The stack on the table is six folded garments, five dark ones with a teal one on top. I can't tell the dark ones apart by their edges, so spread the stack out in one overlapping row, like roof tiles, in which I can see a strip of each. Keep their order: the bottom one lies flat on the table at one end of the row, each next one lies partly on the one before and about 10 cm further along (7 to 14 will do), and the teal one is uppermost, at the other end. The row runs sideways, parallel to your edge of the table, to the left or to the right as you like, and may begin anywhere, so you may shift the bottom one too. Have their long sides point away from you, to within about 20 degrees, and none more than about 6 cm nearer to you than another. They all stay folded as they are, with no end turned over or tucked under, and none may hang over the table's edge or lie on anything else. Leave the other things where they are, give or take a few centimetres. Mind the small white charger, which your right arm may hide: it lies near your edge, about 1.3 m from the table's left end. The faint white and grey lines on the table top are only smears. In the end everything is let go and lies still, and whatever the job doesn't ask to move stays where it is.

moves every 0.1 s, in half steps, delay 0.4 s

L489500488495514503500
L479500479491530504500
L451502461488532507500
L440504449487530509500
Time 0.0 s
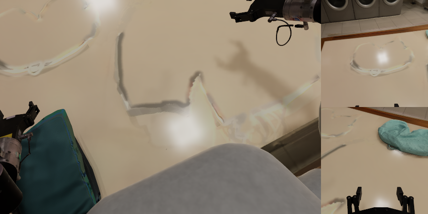C572 R555673376439560551565502576071e595656266 L409672303475559577596502529071e440662181

L455504462491518508500e426428452
L457506461492518506500e434420456
L454510451488528505500
L455510462490518505500
L457510461490518505500
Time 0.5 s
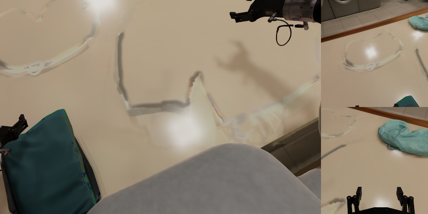C572 R555673376439560551565502576071e595656266 L403673297493564576600505505071e422649171

L460512451491528504500
L459510461492518506500
L462514460490518505500
L462516452491530504500
L461512462493518504500
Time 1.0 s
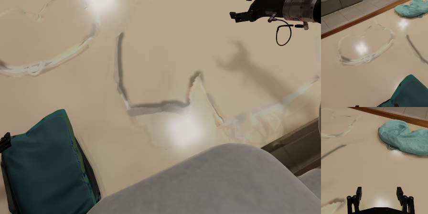C572 R555673376439560551565502576071e595656266 L395674287507569572598508483071e410632163

L463516460490518505500
L467520449488528505500
L467518462491518504500
L472524461491520504500
L471528450491528504500
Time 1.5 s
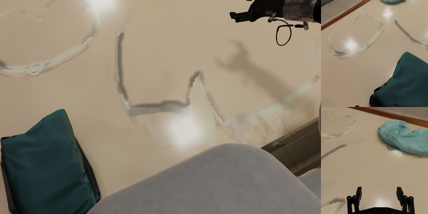C572 R555673376439560551565502576071e595656266 L387677277518574565593509463071e404619161

L472520461493518504500
L476524462493518504500
L479534450491530504500
L479526465493520504500
L485526473495518505500
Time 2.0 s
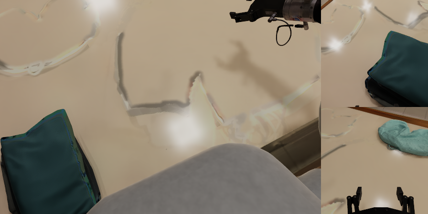C572 R555673376439560551565502576071e595656266 L380683266529579554582508443071e400612164

L491538460493526504500e495512519
L492530469494518500500e493504517
L495526476493516502500
L496528476495518503500
L502528480496516501500
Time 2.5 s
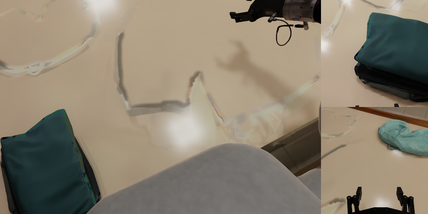C572 R555673376439560551565502576071e595656266 L376690256536584541568506427071e398613167

L501522484496512501500e494498513
L501514490498508501500e493488509
L497512489497510503500
L498512491497512503500
L502512492496510501500
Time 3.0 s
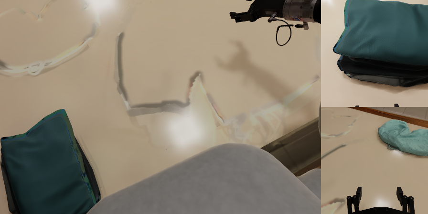C572 R555673376439560551565502576071e595656266 L376698249541586530555503417071e397616171

L502510494496510501500e494496513
L502512494498510501500e492492514
L498510491498510501500
L498506493498506501500
hold
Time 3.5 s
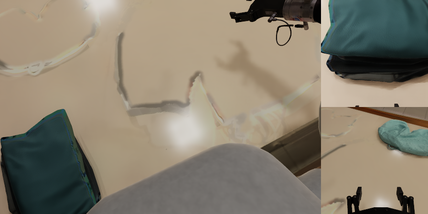C572 R555673376439560551565502576071e595656266 L376701246542588523547501412071e397616173

hold
hold
hold
R498502493507492496478 L511528505499502504500
R494504484512484493478 L522556510498504508500
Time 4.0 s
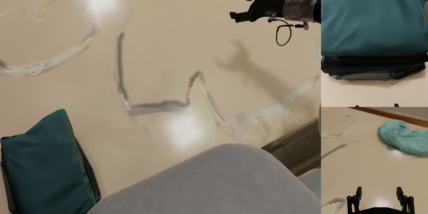C572 R555673376439560551565502576071e595656266 L376703245543588520543500410071e396616175

R494508477513482491486 L534566512496504507500
R492510469515482492500e540484468 L533566509
R489514459517480490500e548480457 L530568511
R493520459513482489500 L523556507e501518519
R487518452515478490500 L528532510e497502512
R482516447520474489500 L530514513
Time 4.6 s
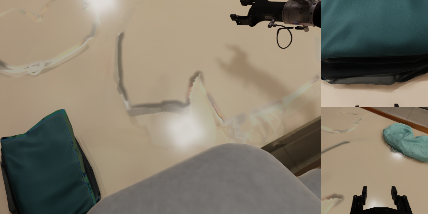C572 R553673373436558550557492582049e597656263 L380713247538591517541500409071e397620176

R480520440520474487500e532482453 L540506512500498500500
R480520438520474487500e534476454 L548502505500494500500
R480520438518474487500 L562500503501490498500
R482518445516476488500 L575498507501490498500
R484512460512482493500 L563498505501494498500
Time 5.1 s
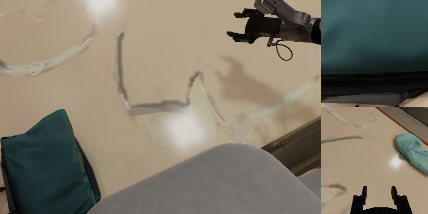C572 R549676362431556547538473588049e604653253 L387723250538591517542500409071e397623179

R484510462512484493500 L565498506501492498500
R482510455517480490500e518482474 L571500508501486498500
R484510460512482493500e517482478 L567498507501490498500
R485512458511482491500 L564498508501490498500
R481510457517480490500 L570498512501486498500
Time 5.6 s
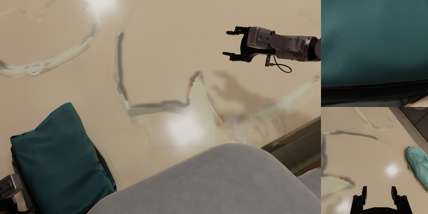C572 R545680350428555541517456588049e609649245 L401723251536591520550500413071e398620174

R482508462514482494500 L566498510501490496500
R484510460512482493500 L568498511501488498500
R482508455515480490500 L573498515501484498500
R482508460512484493500 L573496515501488496500
R482506462512484493500 L570496516503486497500
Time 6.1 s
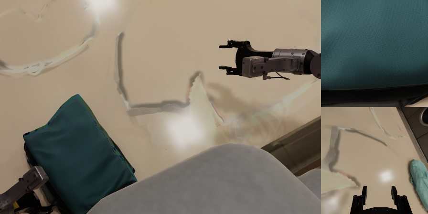C572 R541682340425555537498443582049e612646239 L416723254533591525560500420071e398619171

R479508457515480492500 L574498519502482499500
R480506459514482494500 L570496516501486496500
R482506460514482494500 L571494520501484496500
R479506457515480492500 L572496525501480498500
R480504461512482493500 L573496523503482497500
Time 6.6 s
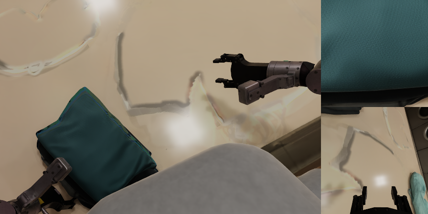C572 R537683330424557532481434572049e613644234 L430724257528591529571501430071e400623170

R480504461512482493500 L570494524503482497500
R480504459515482492500 L574496525501478496500
R480504461514482494500 L571494527501480496500
R480504461514482494500 L571494529503480497500
R479504459515482492500 L572494533503478497500
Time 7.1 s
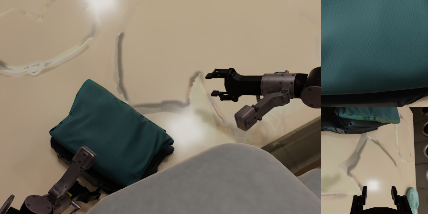C572 R532685321423558527465427558049e613642230 L445724262523591534582501442071e407633170

R479502459512482493500 L574494532502478494500
R480500461512482495500 L570494532502478494500
R482502468512484495500 L560496530501478496500
R485502471509488496500 L551498525501482496500e563536514
R488500476507490496500 L543498518501486498500e546524513
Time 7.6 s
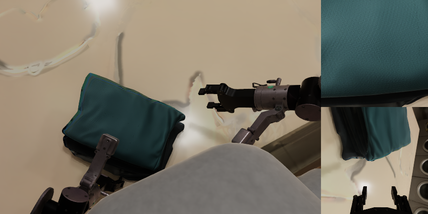C572 R527686311424561522451423541049e613641226 L461724268515591538591501459071e421649172

R489500480505492497500 L532500513500490500500
R490498485507492498500 L528498512501492498500
R492500485507490496500 L523500509501492498500
R491500487507492498500 L518500509501494498500
R493500490507492498500e495504495 L515500506501494498500e510506509
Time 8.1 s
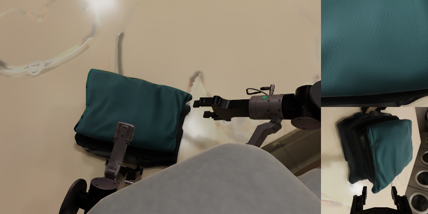C572 R524687304424562519443423528049e612640223 L473723274510591540597501474071e437659174

R495500490505492497500 L512500508
R494498492505494497500 L512500508500496500500
R494498492505494497500 L512500510
R494498492504494499500 L510500507500496500500
R497500495 L505500504
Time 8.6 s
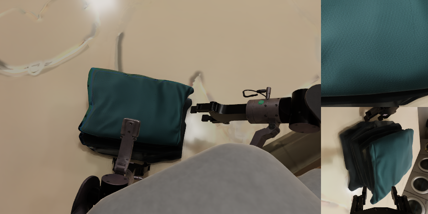C572 R523687301425564517439423519049e612640222 L477723276508591541598500480071e444662176

Le493500502
Le489498501
L496502499
L496502501
hold
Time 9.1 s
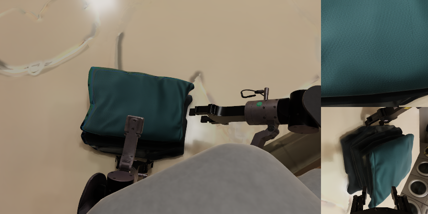C572 R522687300425564517437423514049e612640222 L480723278507591541598500483071e447663177

hold
hold
hold
hold
hold
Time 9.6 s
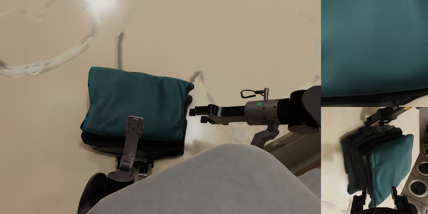C572 R522687300425564517437423514049e612640222 L480723278507591541598500483071e446663178

hold
hold
hold
hold
hold
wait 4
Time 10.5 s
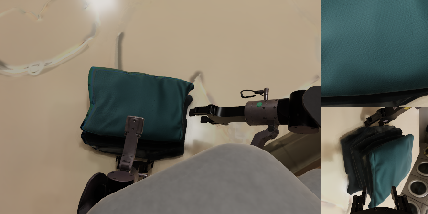C572 R522687300425564517437423514049e611640222 L480723278507591541598500483071e446663178

R482512499500498500500
R467522499500496500500
R465522500499496502500
R470520502500496500500
R476516504
R486510504500498500500
R489508503e502506515
R488506505
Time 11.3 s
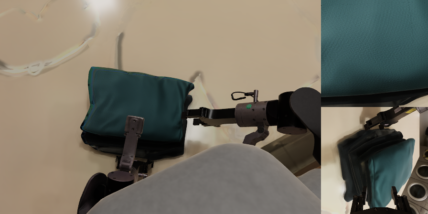C572 R516691299425564514437423512049e610643225 L480723278507591541598500483071e446663178

R488506505
R490506505
R490506505
R488506505
R493504504
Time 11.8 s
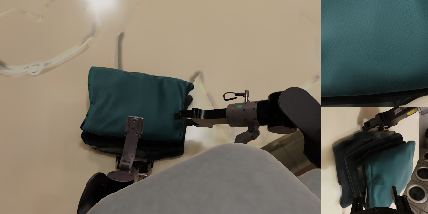C572 R512692300424564513437423511049e608646228 L480723278507591541598500483071e446663178

R499502504498502499460
R501502502498502499460
R501502502500500500462
R501502502500500500481
R501502502500500500490
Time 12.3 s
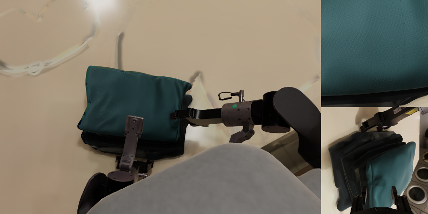C572 R510693300424564513437423511044e607647229 L480723278507591541598500483071e446663178

R501502502500500500491
R501502502500500500491
hold
hold
hold
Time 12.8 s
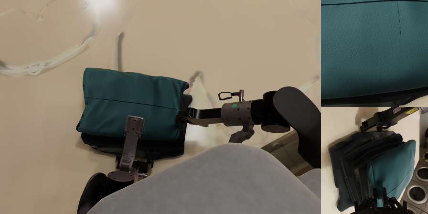C572 R509693300424564513437423511009e607648229 L480723278507591541598500483071e446663178

hold
R520490504500508500491
R537478509500516500491
R554476515500518500491
R563480520500516500491
R564484523500514500491
R564488524500514500491
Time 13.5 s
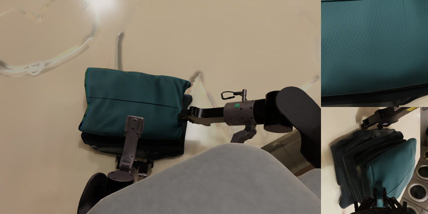C572 R512693301425564516437423513009e608646228 L480723278507591541598500483071e446663178

R567494527500514500491
R565498529500514500491
R564500531500514500491
R566500531500514500491
R564502531500514500491
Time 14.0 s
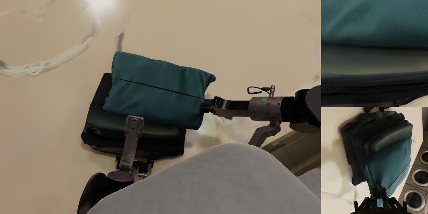C572 R528688307427564525440423521009e611640221 L480723278507591541598500483071e446663178

R564504531500514500491
R563504533500516500491
R563504535500514500491
R561506534499514502491e514488508
R562508537500514500491e516488511
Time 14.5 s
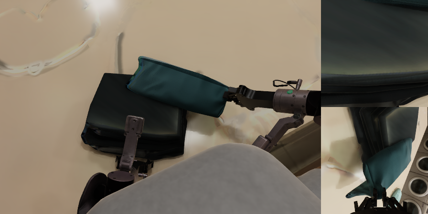C572 R544689315431564534442423528009e613636219 L480723278507591541598500483071e446663178

R563510533500514500491
R563510535500514500491
R560510536500514500491
R558508537502512501491
R558510537502514501491e513496520
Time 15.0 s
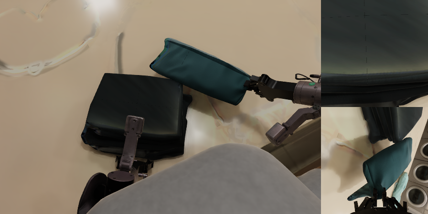C572 R560691324436564542446423535009e615635220 L480723278507591541598500483071e446663178

R559512540500514500491e514494523
R559512535500512500491
R558512537499514502491
R557516539500514500491
R557516539502514501491
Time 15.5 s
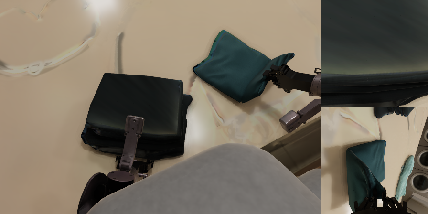C572 R576694333442564550451423542009e616635223 L480723278507591541598500483071e446663178

R557516541502514501491
R557518539500514500491e510502532
R554518538502512501491e510500532
R554524538500512500491
R554528538500514500491
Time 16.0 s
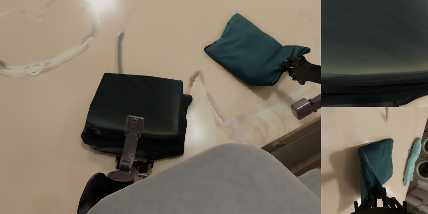C572 R591698342448565556456424548009e618636229 L480723278507591541598500483071e446663178

R551526540502514501491
R546530536499512502491
R541530532500512500491
R534526528500510500491
R525524522502508501491
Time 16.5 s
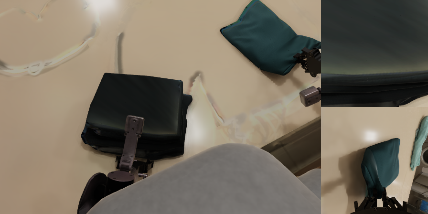C572 R605704351455564562462424552009e619638237 L480723278507591541598500483071e446663178

R516514515
R510516509499506502491
R508516509500506500491
R504516507500506500491
R503514505499506502491
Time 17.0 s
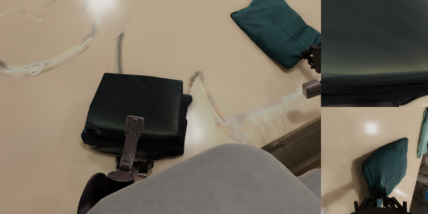C572 R615711358461564566467423555009e618640244 L480723278507591541598500483071e446663178

R501514504
R501514502500504500491
R501512504500506500491
R501512504
R499508502
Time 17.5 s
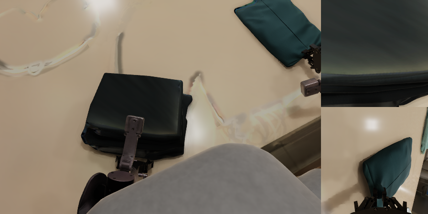C572 R617714359463564567470423557009e617642247 L480723278507591541598500483071e446663178

R498504499
hold
hold
R498502499502500501519
R498502499502500501519
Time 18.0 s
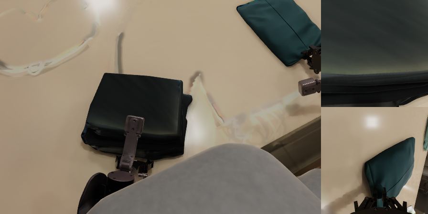C572 R618717360466564568471424558009e616643247 L480723278507591541598500483071e446663178

R498502499500500500516
hold
hold
hold
hold
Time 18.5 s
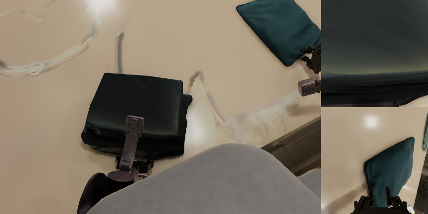C572 R618717360465564569471423557025e616643247 L480723278507591541598500483071e446663178

R502482492500500500522
R506464485500500500522
R499458473486500504535
R488462463474498509524
R467466463477496508514
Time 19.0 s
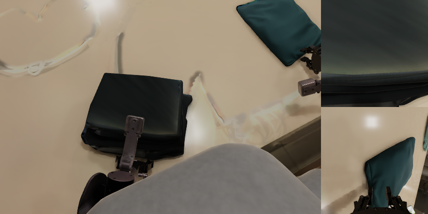C572 R618716360465564569471423557031e616642247 L480723278507591541598500483071e446663178

R452474465480498505500
R440478462479498507500
R462486474488498505500
R462494481489498503500
R445500476484498506500
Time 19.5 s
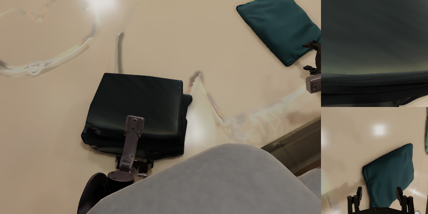C572 R613708353461572558476431568069e619639242 L480723278507591541598500483071e446663178

R429498473481496507500
R455500481488498505500
R454500485489498503500
R441506479482498505500
R427504479481496507500
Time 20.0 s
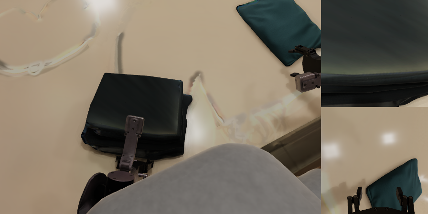C572 R599706346456577547479441578069e620637239 L480723278507591541598500483071e446663178

R453500489488498505500
R451502488488498505500
R440506483484498506500
R426506481481496507500
R453502489488498505500
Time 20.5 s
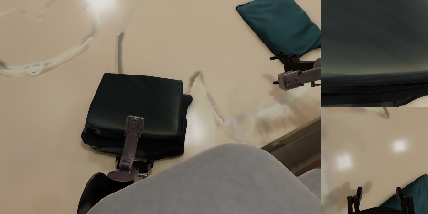C572 R586707341452580536481451585069e620637240 L480723278507591541598500483071e446663178

R453502489490498505500
R440508483484498506500e506494529
R426510481481496507500e508492538
R455506489489496503500
R456506487488498505500
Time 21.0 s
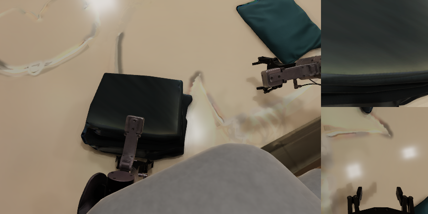C572 R572708337448581525483461591069e619639244 L480723278507591541598500483071e446663178

R443508482484498506500
R431510480481498507500e497502539
R453506489488498505500e505490533
R460510487489498503500
R453512482484498504500
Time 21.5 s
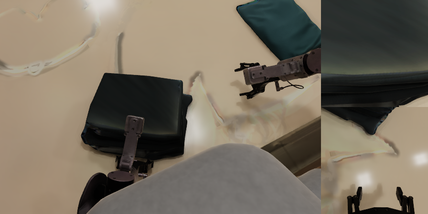C572 R558710333443581513483474595069e619639250 L480723278507591541598500483071e446663178

R447510481484498506500
R456508487488500505500e494500527
R471506492493500504500e504490524
R485506494493498502500
R485506494491500502500
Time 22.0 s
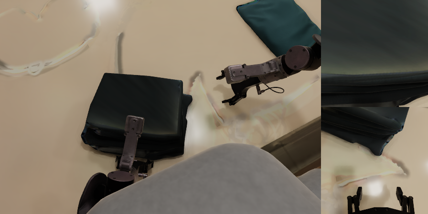C572 R545713328439579501483486598069e617640257 L480723278507591541598500483071e446663178

R483504493491500504500
R483502493491500504500e500494521
R489504495493500502500e504488522
R495506496496498499500
R493504496496498501500
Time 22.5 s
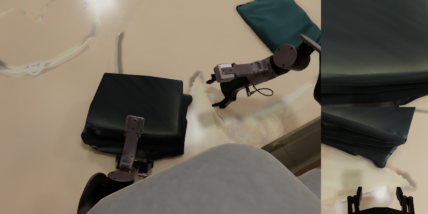C572 R537714326436577494483493598069e616641262 L480723278507591541598500483071e446663178

R490502497493500502500
R492502498
R496502499e505488512
Re507486510
R506502500
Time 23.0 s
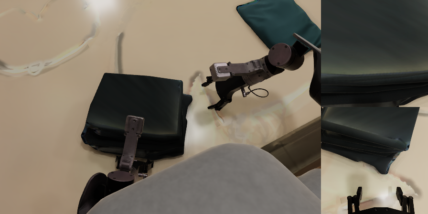C572 R534715324435575490482498598069e615640265 L480723278507591541598500483071e446663178

hold
hold
hold
hold
hold
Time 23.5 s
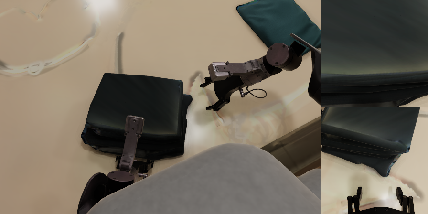C572 R533715324434574489483500599069e615640267 L480723278507591541598500483071e446663178

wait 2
R478520498
R454538493
R450534492
R449520490
R443512488 Le480496505
R454504479499506502500 L492500500500506500500e453490512
R474498474499514502500 L481500501500514500500
R490500455499524502500 L464500502500526500500
R492498440499532502500 L453498505502534501500
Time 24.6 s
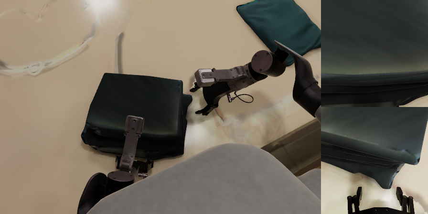C572 R524722322435575489483500599069e611645267 L480723278507591541599500483071e444662178

R491498429498534501500 L443498511501536502500
R487498428495534503500 L443500511499536502500
R482498430497534503500 L443500517501534502500e401428555
R479498434497534503500 L443500519501534502500e416428553
R477496435497534503500 L444500521499536504500
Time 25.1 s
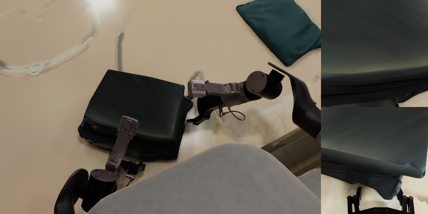C572 R520722315434575504504498600070e612646255 L473723278517590539593499463071e425656184

R475496443497532503500 L449500525499532504500
R479496459498520501500 L463500519501518502500
R480496467498518501500 L473500515502514501500
R482496474499520502500 L478500512498518499500
R480498467497516503500 L475500516500516500500
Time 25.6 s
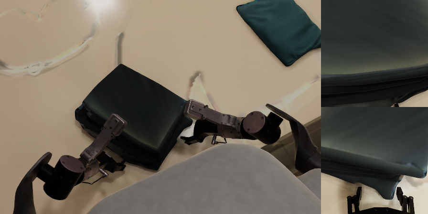C572 R517722301438575524535499594070e611645233 L461723282528591531576499435071e405641195

R482498474499512502500 L479500515500512500500
R488498484500510500500 L489500509500506500500
R487498486498508501500 L491500510500504500500
R489496488499508502500 L494500507501506498500
R487496486499508502500 L493500509501508498500
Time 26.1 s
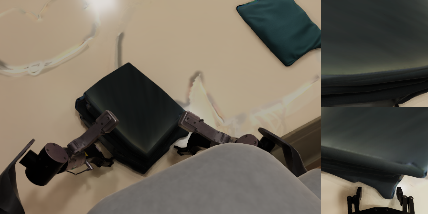C572 R514722294442574534550499587070e605645220 L455723286532591527564500423071e401635202

R487498486499508502500 L493500509501508498500
R487498488499508502500 L493500510500506500500
R490496491 L496500507
R493496494
R494496498
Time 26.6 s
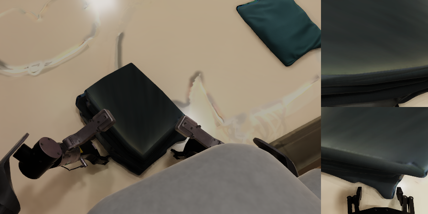C572 R512722291445574538557500582070e602644215 L453723288534591525558500418071e400633204

R494496498
R494496498
R496496499
R496498501
R496498501
